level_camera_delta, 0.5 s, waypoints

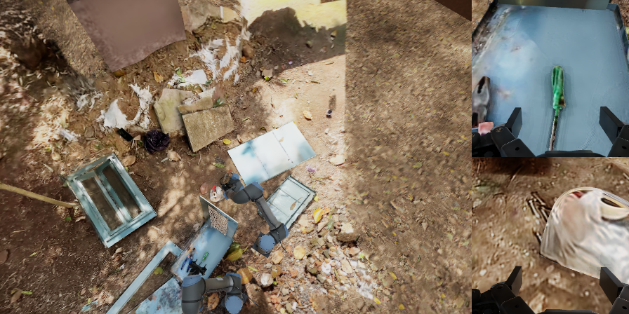R -123 2462 687, -40 85 -34, -65 0 76, 87. L -313 2345 15, 28 75 60, 89 4 -46, 87. Camera 2518, 0 91 41, 100 0 0

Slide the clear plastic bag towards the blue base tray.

R491499388509509490501 L500500500500500500501
